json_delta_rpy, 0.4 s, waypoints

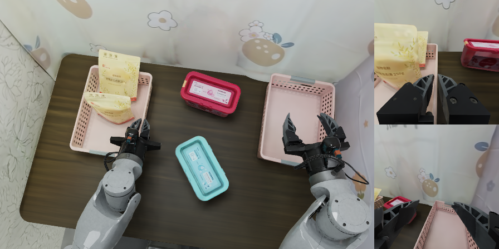R 462 -308 255, 93 25 -28, 25 -97 -2, 79. L 419 134 78, 86 4 -50, 5 -100 0, 7. Camera 202 -51 954, 26 5 -96, 19 -98 0

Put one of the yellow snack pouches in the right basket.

{"right": {"position": {"x": -1.0, "y": 16.1, "z": -4.0}, "rotation": {"roll": 0.5, "pitch": 0.1, "yaw": 3.2}, "grip": 0.59}, "left": {"position": {"x": -3.9, "y": -0.7, "z": 14.0}, "rotation": {"roll": -0.1, "pitch": -2.9, "yaw": -0.4}, "grip": 0.35}}
